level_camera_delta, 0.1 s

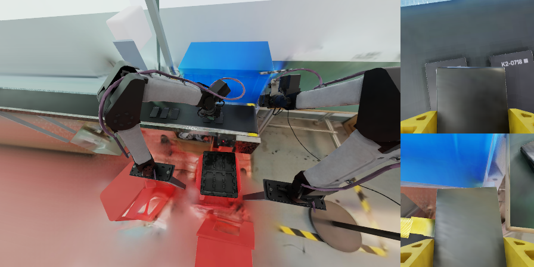R 339 487 489, 4 67 74, 100 -1 -5, 47. L 22 485 428, 10 85 52, 97 4 -25, 48. Camera 546, -7 86 51, 100 8 0

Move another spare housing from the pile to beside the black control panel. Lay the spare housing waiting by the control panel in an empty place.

R476479490507510500489 L480480510503498495489
